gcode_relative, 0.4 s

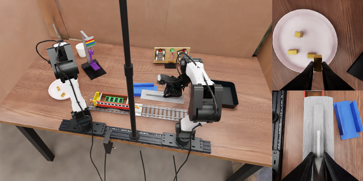R 187 -141 153, 1 49 -87, 100 1 1, 18. L 271 452 93, 8 22 -97, 97 -25 2, 14. Camera -472 -96 919, 65 11 -75, 17 -99 0

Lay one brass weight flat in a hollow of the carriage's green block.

T1 G91 G1 X0.0 Y0.0 Z0.0 A0.0 B0.0 C0.0 S14.4
T2 G91 G1 X-16.9 Y-43.2 Z14.5 A0.1 B0.4 C-10.7 S10.3
